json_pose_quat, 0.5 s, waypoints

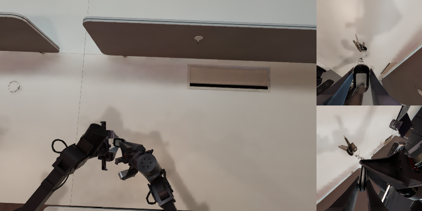R 364 -26 187, 50 70 -51, -14 65 75, 14. L 366 3 169, 14 -37 -92, 99 4 13, 36. Camera 399 -156 1039, 13 1 -99, 4 -100 0
{"right": {"position": [0.364, -0.026, 0.187], "rotation": [0.267, 0.047, 0.868, 0.416], "gripper": 0.014}, "left": {"position": [0.366, 0.003, 0.169], "rotation": [0.183, 0.686, 0.699, -0.085], "gripper": 0.036}}

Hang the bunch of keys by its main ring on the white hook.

{"right": {"position": [0.366, -0.028, 0.188], "rotation": [0.273, 0.048, 0.868, 0.412], "gripper": 0.000}, "left": {"position": [0.366, 0.004, 0.169], "rotation": [0.181, 0.687, 0.699, -0.082], "gripper": 0.066}}
